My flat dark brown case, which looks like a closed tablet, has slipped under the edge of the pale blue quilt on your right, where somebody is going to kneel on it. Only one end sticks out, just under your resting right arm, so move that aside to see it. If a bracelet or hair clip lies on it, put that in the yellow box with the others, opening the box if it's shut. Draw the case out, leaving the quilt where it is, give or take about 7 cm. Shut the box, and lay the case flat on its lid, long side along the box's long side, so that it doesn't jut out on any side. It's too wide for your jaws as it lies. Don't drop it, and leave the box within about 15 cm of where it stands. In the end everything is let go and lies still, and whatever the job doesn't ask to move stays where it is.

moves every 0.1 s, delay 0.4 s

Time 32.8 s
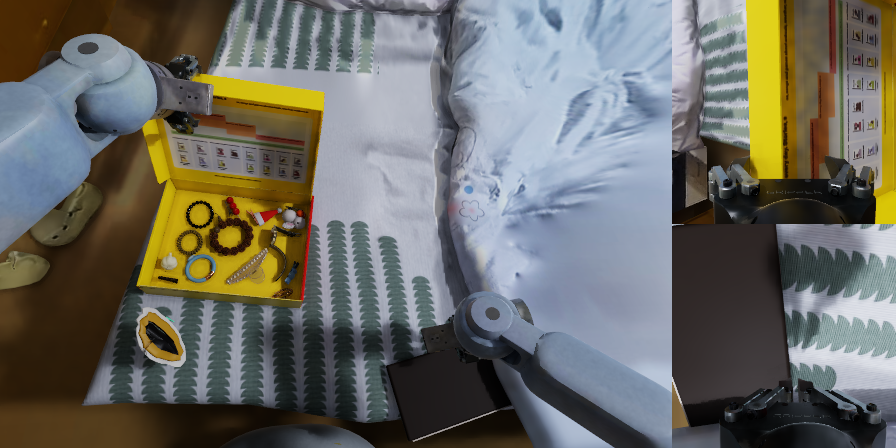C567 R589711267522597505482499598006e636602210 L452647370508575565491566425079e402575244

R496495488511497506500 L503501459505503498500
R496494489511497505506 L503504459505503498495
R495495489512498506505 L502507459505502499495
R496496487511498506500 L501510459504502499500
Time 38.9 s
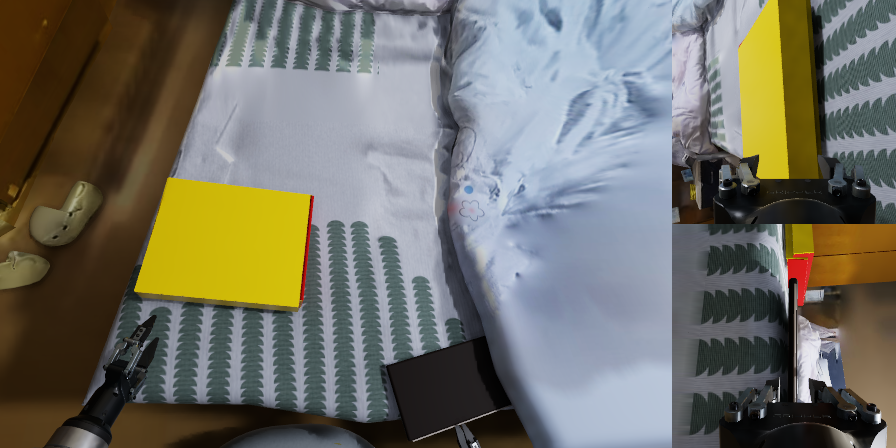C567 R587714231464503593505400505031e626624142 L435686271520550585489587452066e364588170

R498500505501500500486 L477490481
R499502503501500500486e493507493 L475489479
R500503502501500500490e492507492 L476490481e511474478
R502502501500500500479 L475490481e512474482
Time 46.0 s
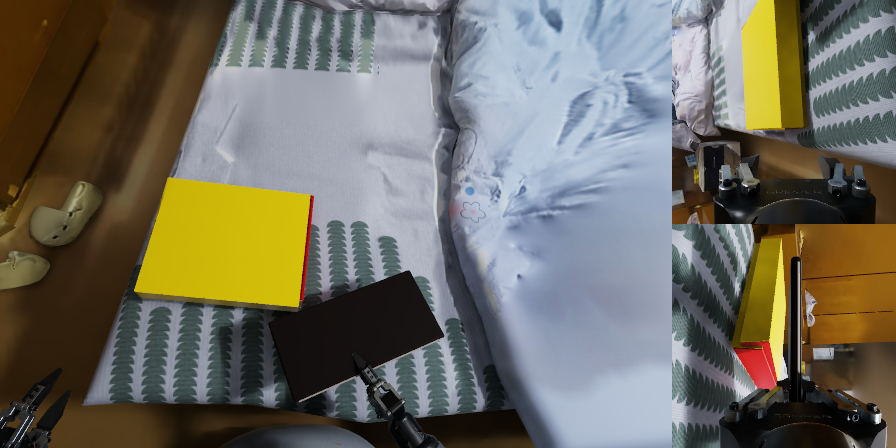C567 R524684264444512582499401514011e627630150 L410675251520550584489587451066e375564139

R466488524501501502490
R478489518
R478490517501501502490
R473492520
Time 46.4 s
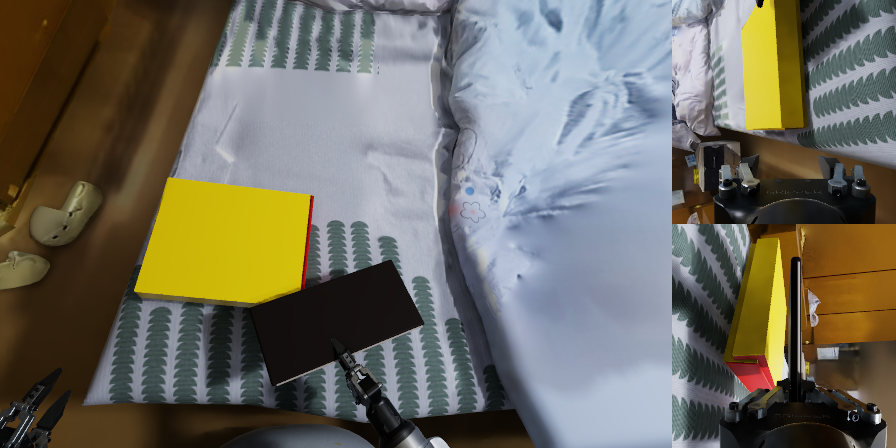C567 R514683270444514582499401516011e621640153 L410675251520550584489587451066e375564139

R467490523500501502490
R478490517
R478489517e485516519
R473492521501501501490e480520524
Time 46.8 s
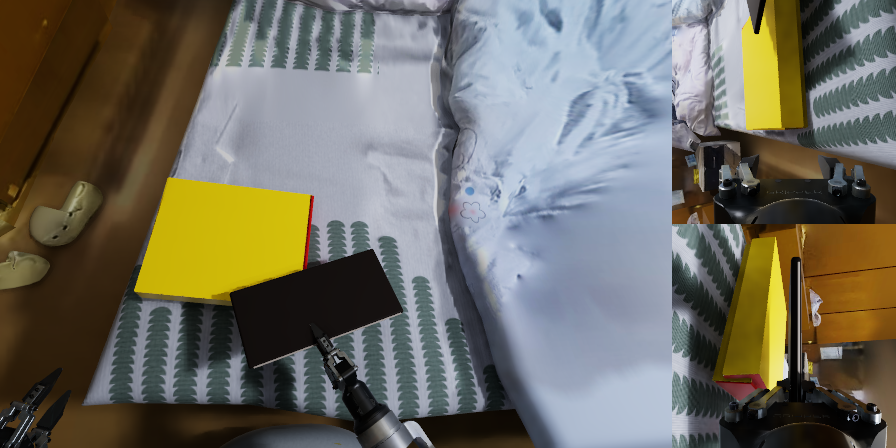C567 R504684277445515582500402518011e613650157 L410675251520550584489587451066e375564139

R467490524500501501490
R477489517
R478489517
R474492520501501501490
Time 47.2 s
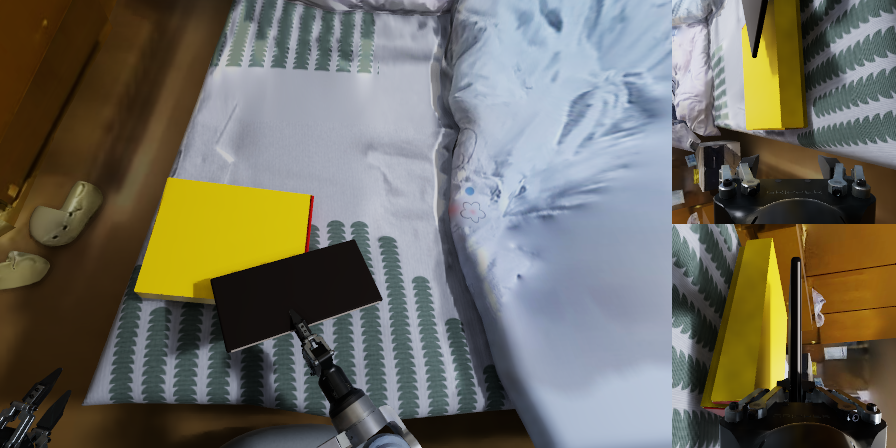C567 R494684283447517583501402521011e605658163 L410675251520550584489587451066e375564139

R467491523500501502490
R478490517
R478491517501501501490
R475492520
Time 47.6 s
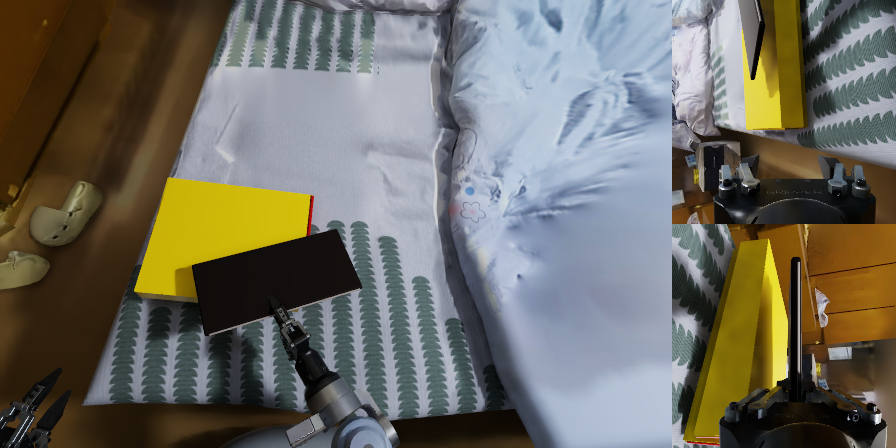C567 R484685290447519583501403523011e595665170 L410675251520550584489587451066e375564139

R471489520501500501490
R478490518501501501490
R483494514
R485496511
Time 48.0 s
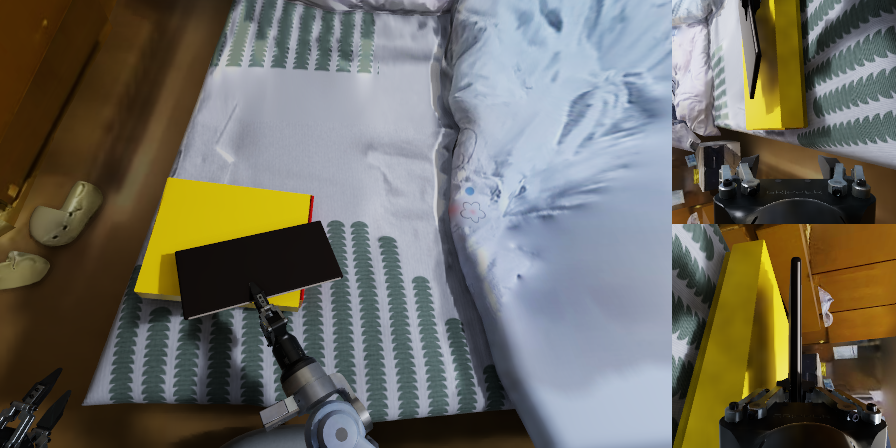C567 R474685296448521583502403525011e586670176 L410675251520550584489587451066e375564139

R489497509501500501490
R491494508
R491493507
R491493507e497500512
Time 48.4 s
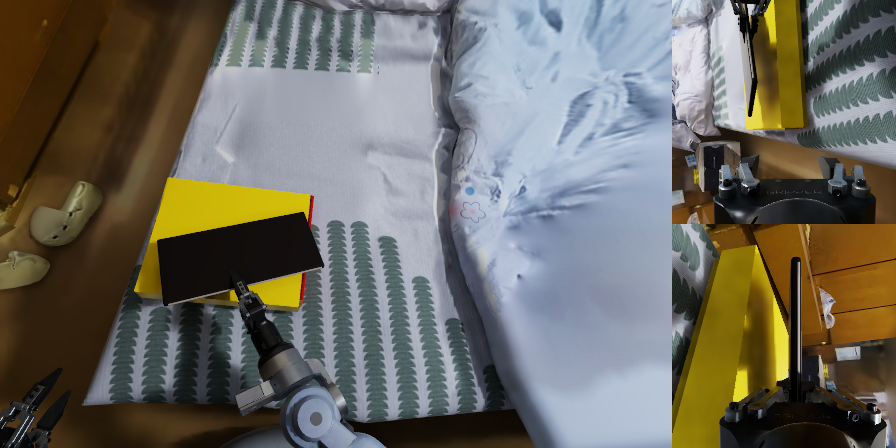C567 R467687300449522583502404527011e578672181 L410675251520550584489587451066e375564139

R492492507e497500512
R493493506
R493493506501501501490
R494492504
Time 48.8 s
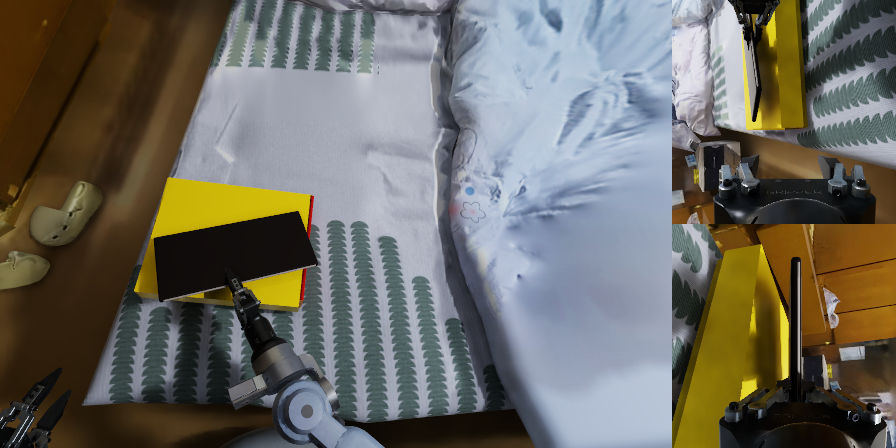C567 R464688302449523583503404528011e575673184 L410675251520550584489587451066e375564139

R496492502
R498493501
R498493502
R498493502
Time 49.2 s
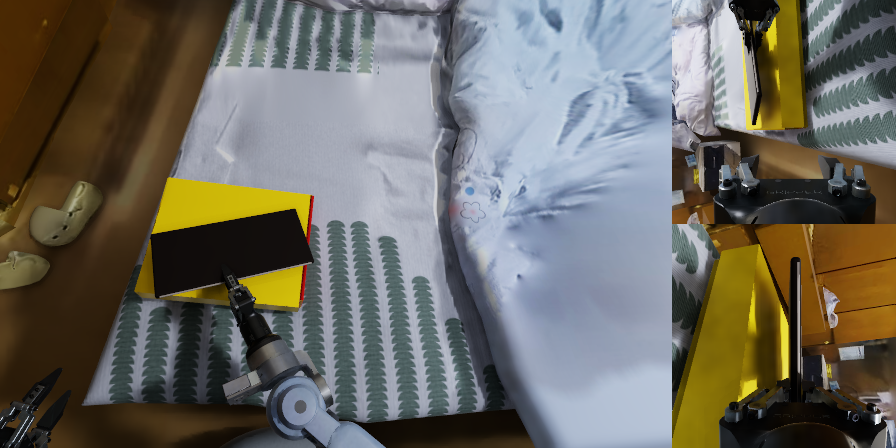C567 R463689304450523584503404528011e573673186 L410675251520550584489587451066e375564139

R499494502
R499495501
R499496501
R500497501
hold
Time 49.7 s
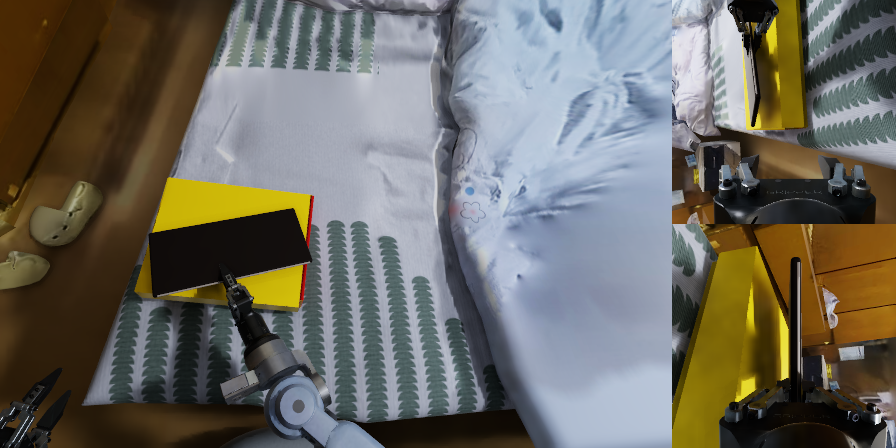C567 R462688304450522584503404527011e573673186 L410675251520550584489587451066e375564139

hold
hold
hold
R497500501 L508503512496499501483
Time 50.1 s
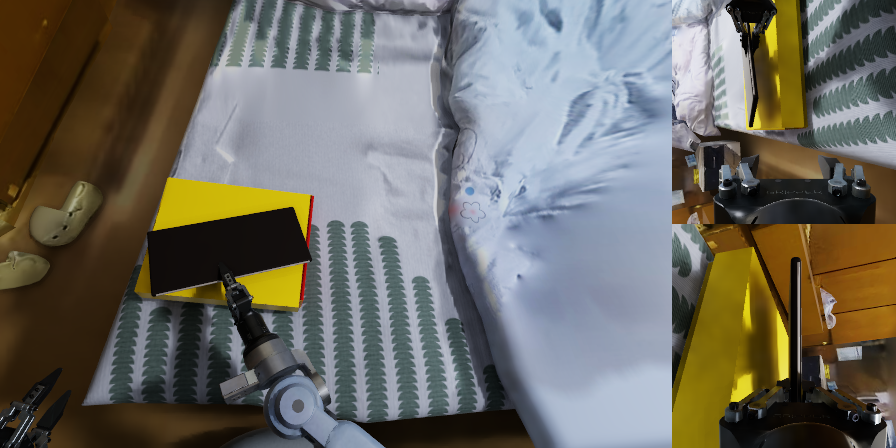C567 R462687304449522584503404527011e573673186 L410675251520550584489587451066e375564139

R493499501 L516506524492498501483
R491499501 L526501533492499501487
R490501501 L525501533492498501480
R491503501e498499509 L525500533492498501483
R491502501500499500490e498499510 L525501533492499501487
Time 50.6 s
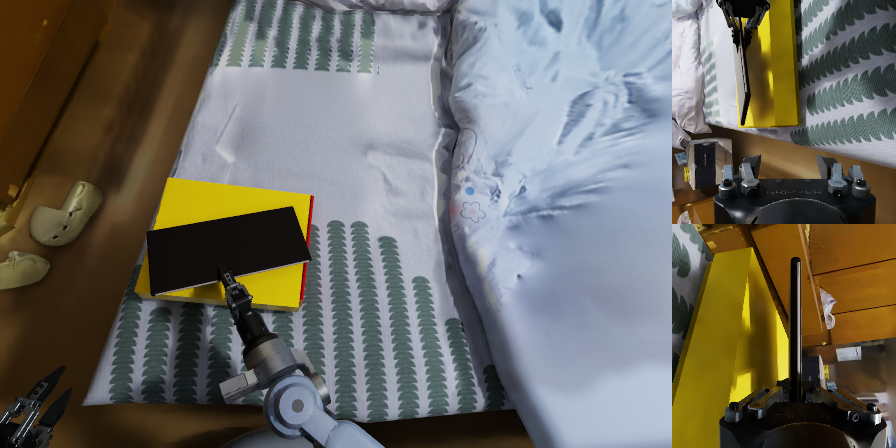C567 R461687304450521584503404527011e572673187 L411677253517555582489584446058e374566140

R494501501 L517498522497500501500
R495502501 L516498521496500501482
R492502500 L516505524492498501483
R490501501 L523501534492498501488
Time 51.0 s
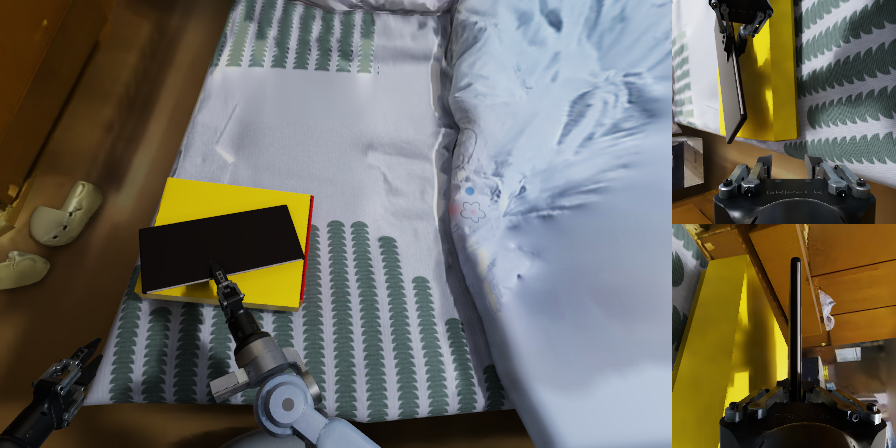C567 R457686305449521584504404526011e570674189 L421680267513567573489574433034e368576152

R494501501 L520503534492498502480
R498502500 L521502535492498502483
R500503499 L519503534492497502490
R500503499e503499505 L512499523496499501500
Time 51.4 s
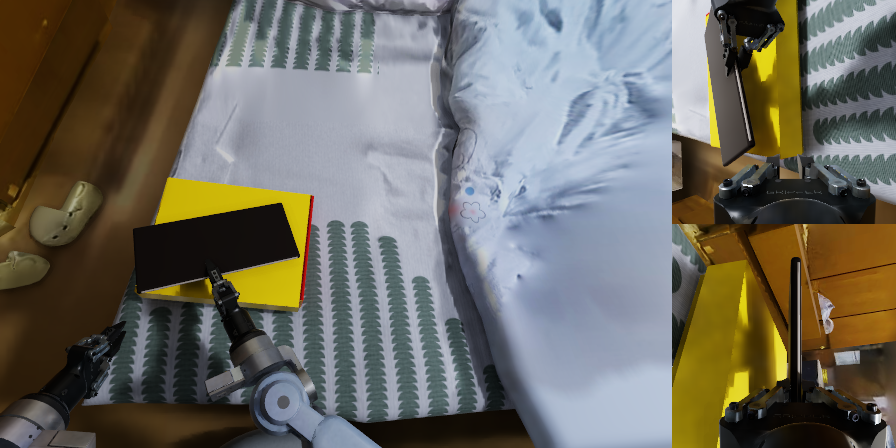C567 R454686305449521583504404526011e569674190 L427683275510575565490566426017e365586167

R500503499e503499505 L502498513
L495501507
L496502508
L496502509e501507502
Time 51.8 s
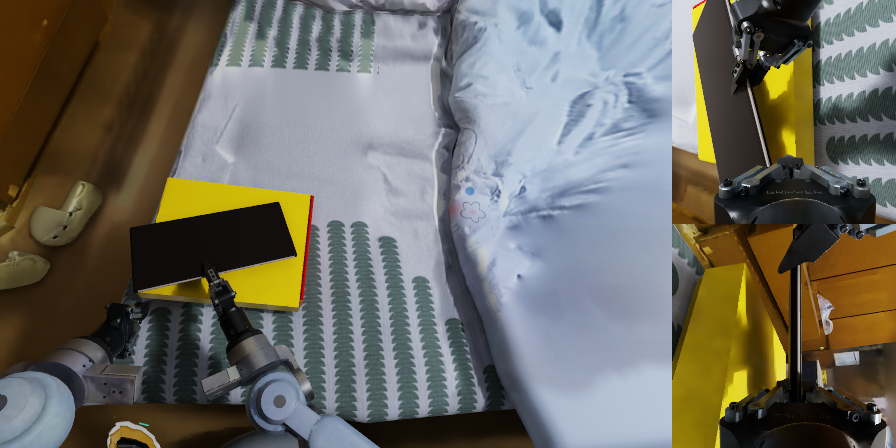C567 R454686305449521583504404526011e568674191 L435684287507581558490558419000e365595184

L496501511e501507503
L493501513
R498501498 L491501515
R498501498 L491500517
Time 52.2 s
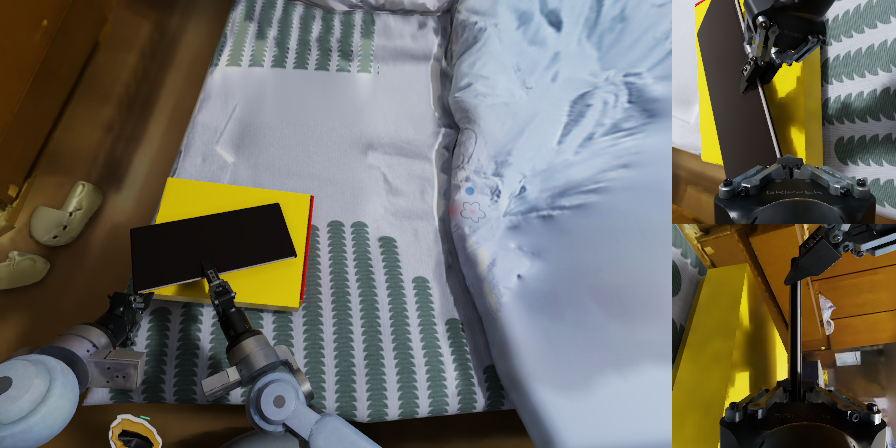C567 R454686306449521583504404526011e568673192 L434685289508582557490557419000e365596187

R498501498 L492500517
R498501498 L492499518
R498502498 L493499518
R499501498 L494498518
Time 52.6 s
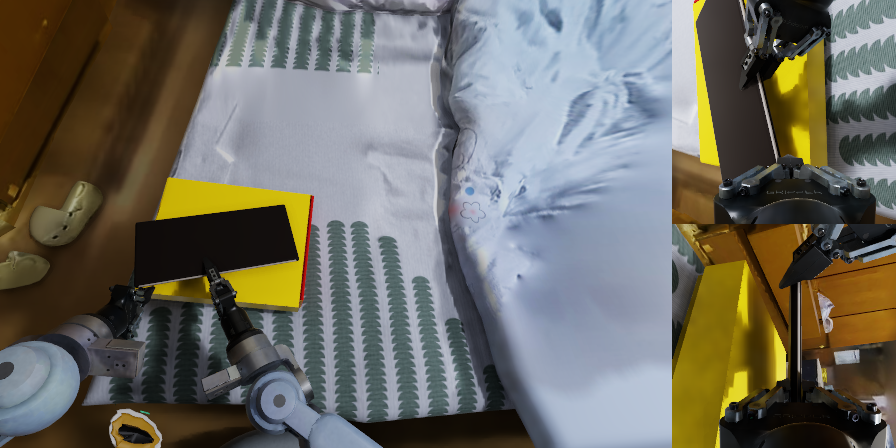C567 R455686306449520584504403526011e568673192 L433687293508582556490557418000e366598189

L490491500
L487483483
L490484482
R502500502 L491485483
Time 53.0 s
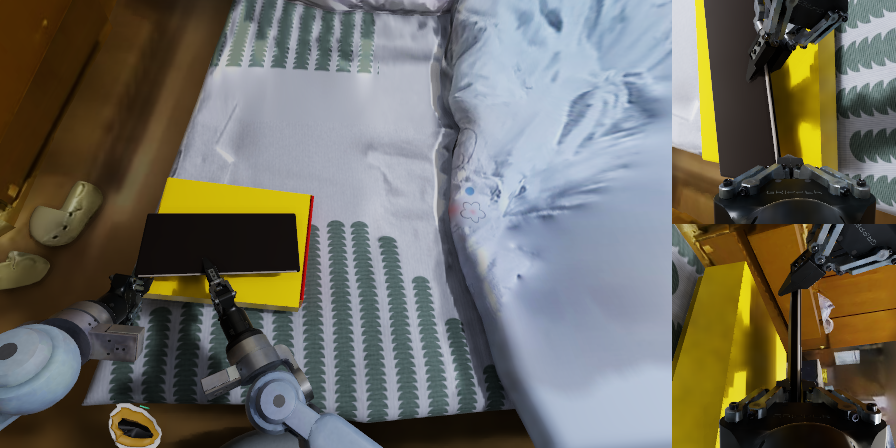C567 R454686306449521584504404526012e568673192 L431688297508582556490557418000e366598190

R502500502 L486485484
R502500502 L483485486
L492491492
L493492494
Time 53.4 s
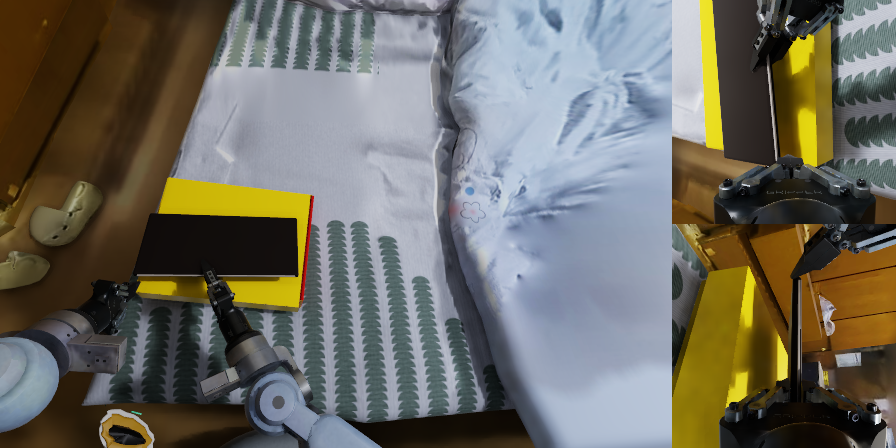C567 R454686305448521583503404526012e568673192 L426683292507582557490558419000e365595183

L493492493
L491491494
L494493495
L495494495
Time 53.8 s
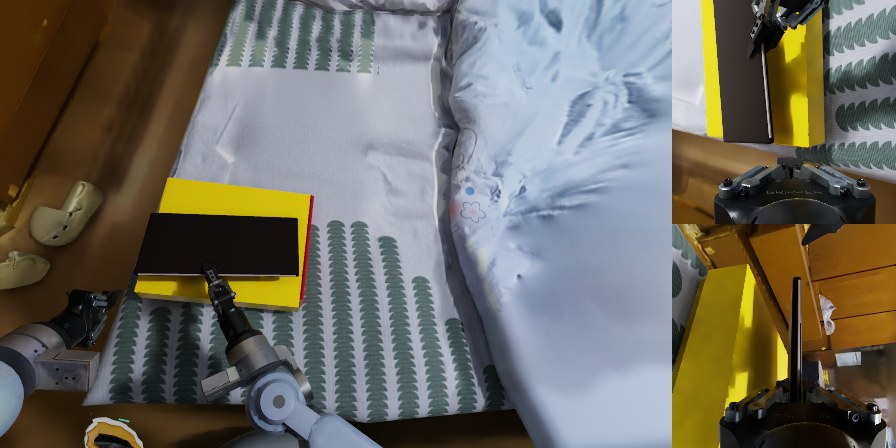C567 R454686305449521583503404526012e568673192 L421679288507582557490558419000e364591175

L495495495
L495495496
L496495496
L497495497
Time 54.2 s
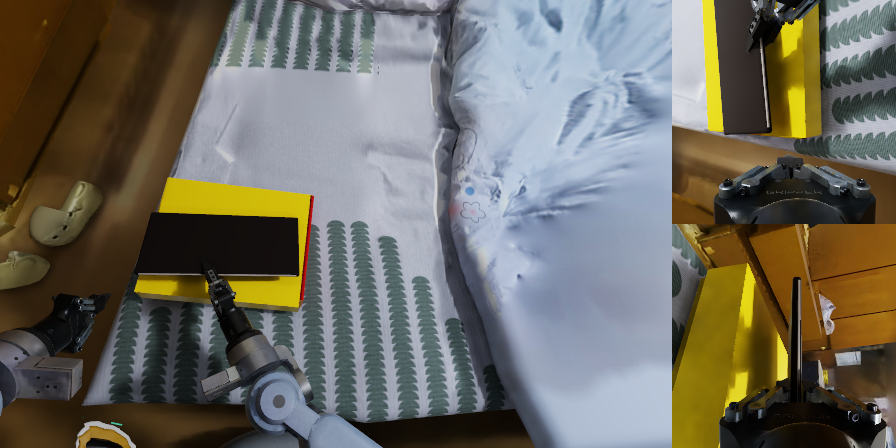C567 R454686305449521583503404526012e568673192 L418676286507582557490558419000e364589171

L499497498
L500498499
hold
hold
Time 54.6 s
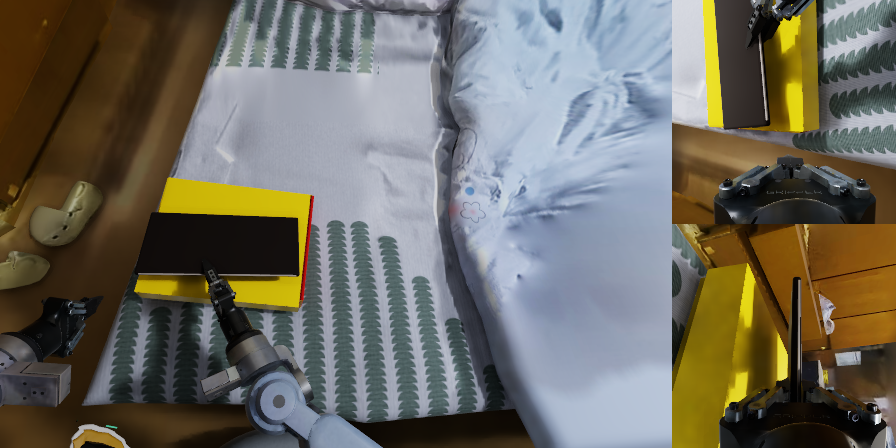C567 R454686305449521583503404526012e568673192 L416675284507582557490558419000e364587168

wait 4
R500502500501503498490
R499505500501506497490
R496507497501507497490
R496508496501506497490
R497508497501503498490
R498507498
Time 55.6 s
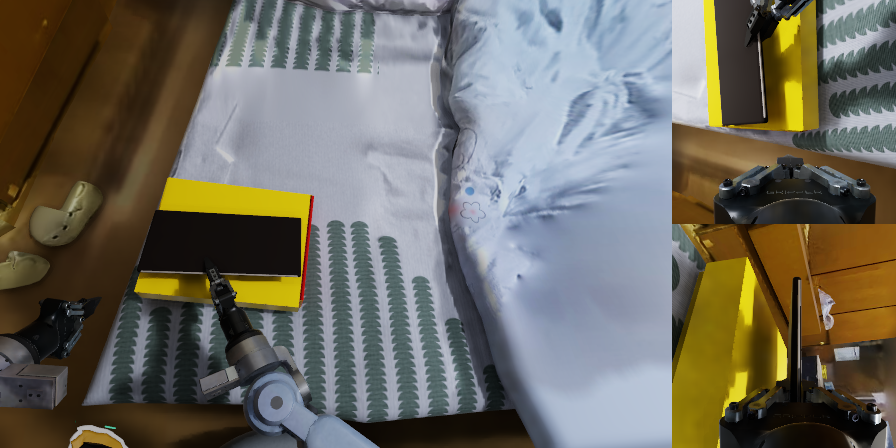C567 R455687306453521586503403525012e566674192 L416675284507582557490558419000e364587168

R499505499
R498502499
R498500499
R498499499
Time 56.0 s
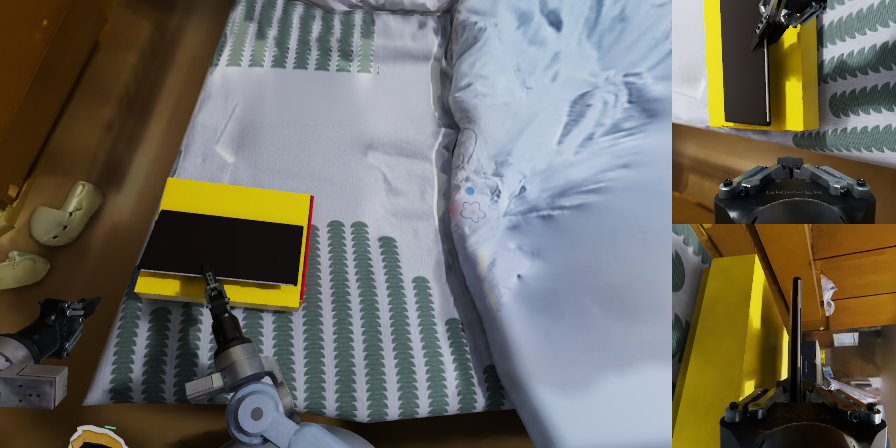C567 R454690305459521589502403524012e562674190 L416675284507582557490558419000e364587168

R498499499
hold
R499499500498500500515
R499500500496500500515
R499501501490500501517
R501506501483500501508e493500504
R501504503482500502507e490500507
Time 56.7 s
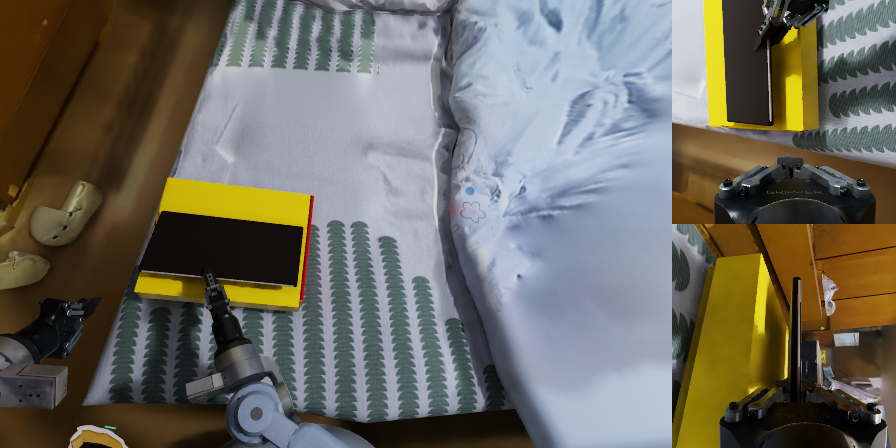C567 R454691305459522588501403525013e562674190 L416675284507582557490558419000e364587168

R501502503482500502505
R501502495489500501500
R501498489497501501500
R500503482
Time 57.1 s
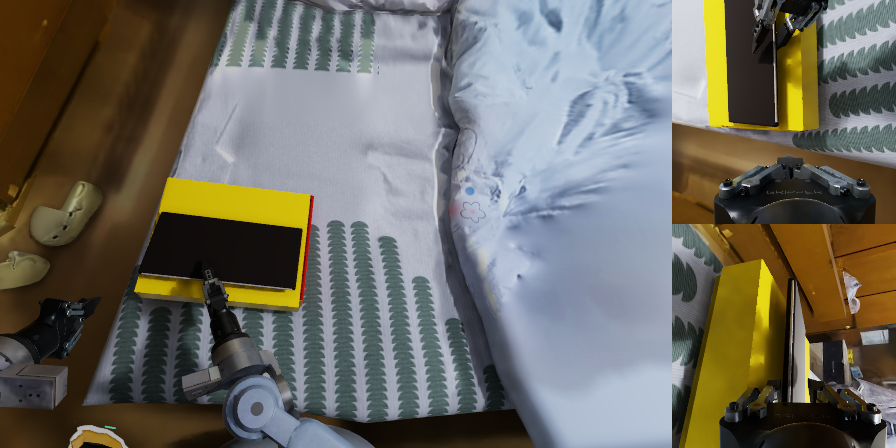C567 R453692305458536584502408540030e560674192 L416675284507582557490558419000e364587168

R499505479
R500504487e502501493 Le500500500
R500505487e500501489
R501505491e504500498 Le500500500
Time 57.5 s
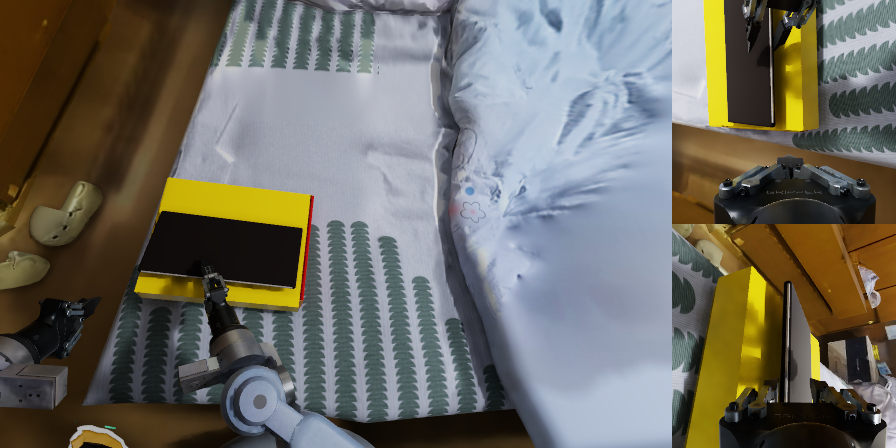C567 R453691302458544579504413550034e559674193 L416675284507582557490558419000e364587168

R500505487
R517493485499500499505
R533484480498499499505
R542478480498500499509e525499471
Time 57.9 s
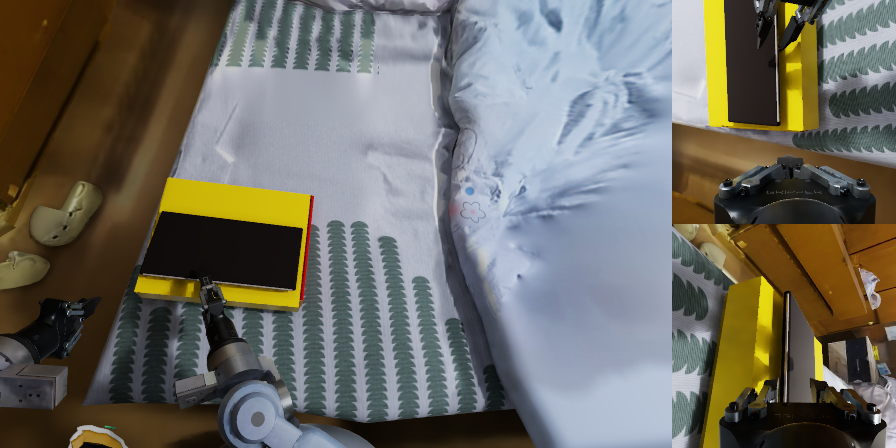C567 R453690298458544579504414550034e561674190 L416675284507582557490558419000e364587168

R541475482499500500506e518499464
R540478479497500501510
R543478481498500500507
R526486488499500500505e511497479
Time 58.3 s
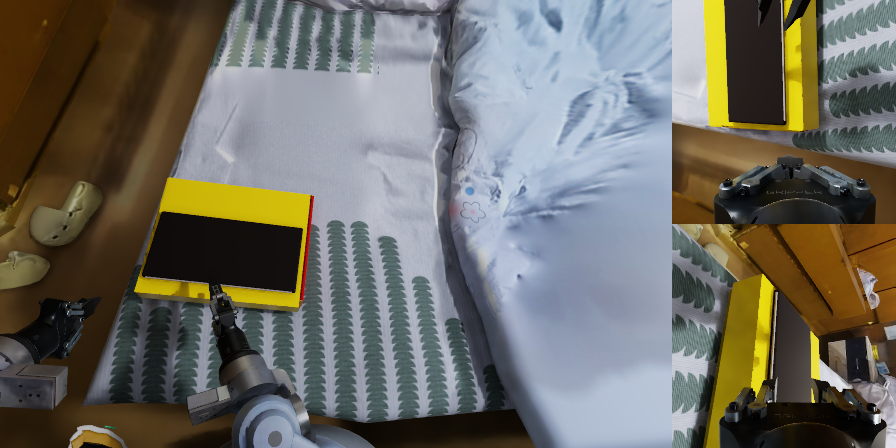C567 R463683293458543580503413549040e569674186 L416675284507582557490558419000e364587168

R509499493e496500484
R500508495497500500500
R501509497497500499500
R501508497
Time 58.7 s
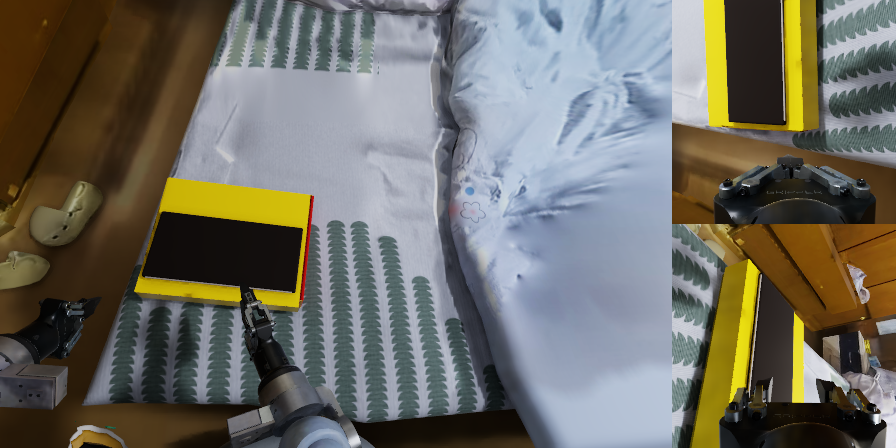C567 R478672287458543580503413548049e576673177 L416675284507582557490558419000e364587168

R501508498
R501506499
R500504499
R500503499
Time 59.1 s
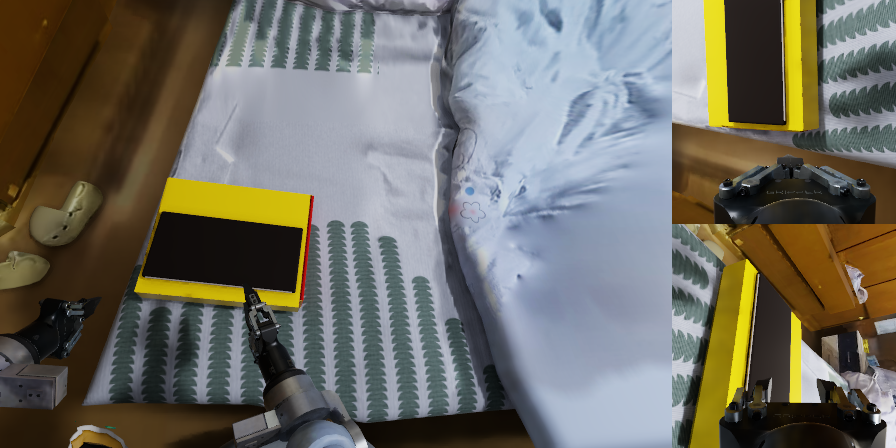C567 R477673287457544579504413550049e576673174 L416675284507582557490558419000e364587168

hold
hold
hold
hold
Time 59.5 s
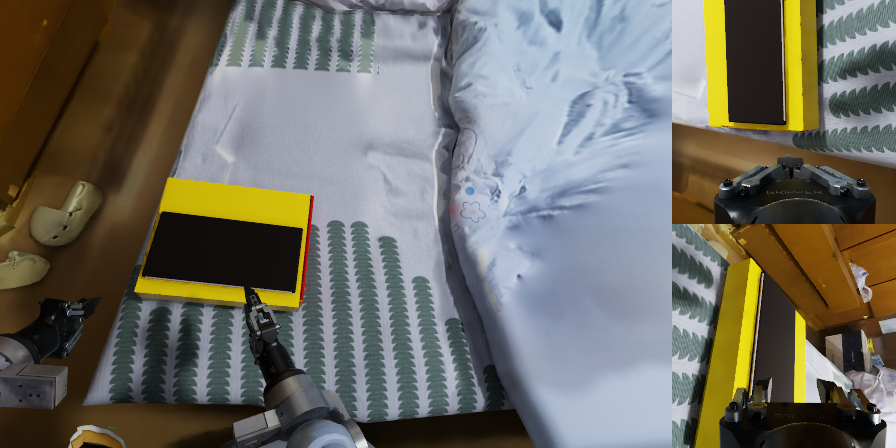C567 R477674286458545579503414551049e576673174 L416675284507582557490558419000e364587168

hold
hold
hold
hold
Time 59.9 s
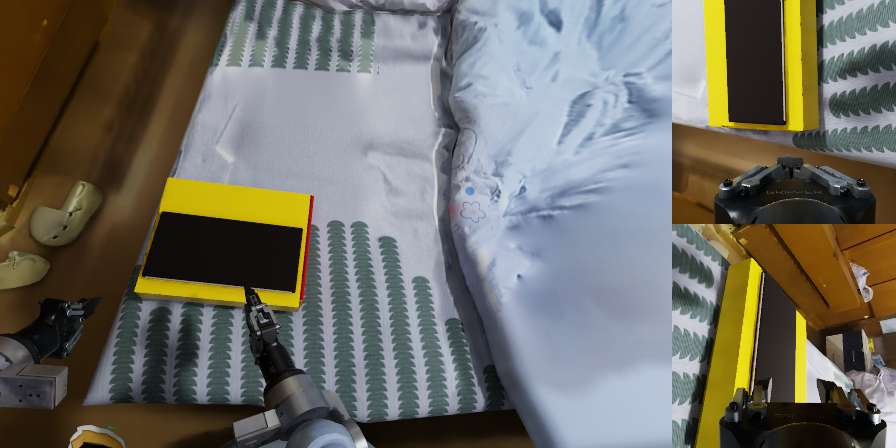C567 R477674286458545579503414551049e576673174 L416675284507582557490558419000e364587168

hold
hold
hold
hold
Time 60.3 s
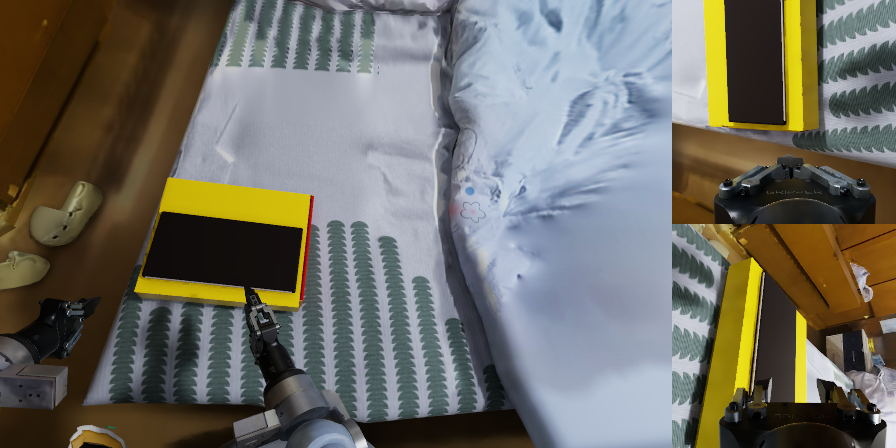C567 R477674286458545579503414551049e576673174 L416675284507582557490558419000e364587168

hold
hold
hold
hold
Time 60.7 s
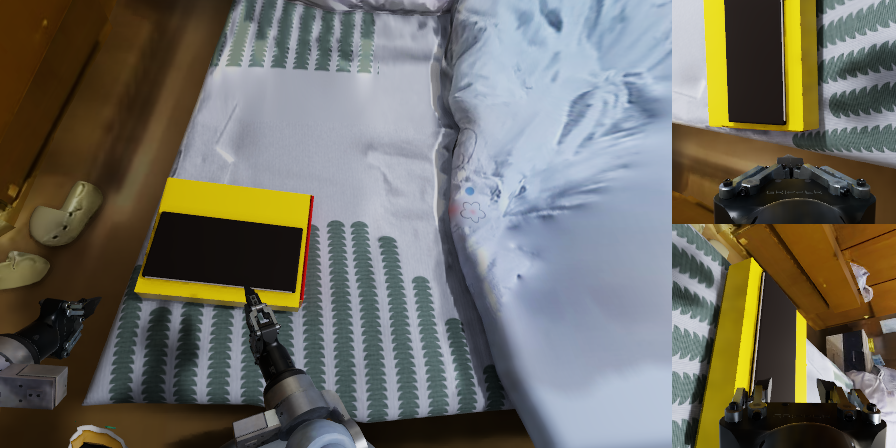C567 R477674286458545579503414551049e576673174 L416675284507582557490558419000e364587168

done
